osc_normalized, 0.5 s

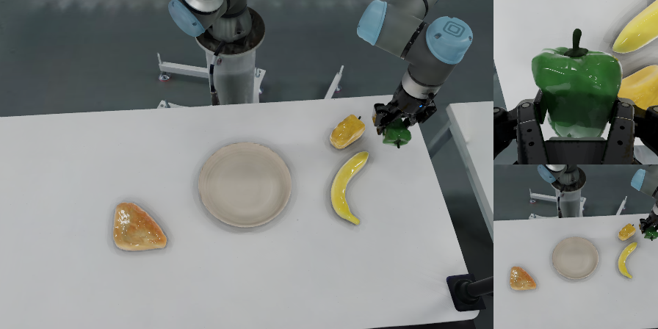R 358 529 79, 0 0 -100, 33 -94 0, 56. Camera 943 306 865, -44 -11 -89, -26 97 1

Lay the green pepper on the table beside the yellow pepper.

[0.008, -0.005, -0.212, 0.000, 0.000, 0.000, 0.65]
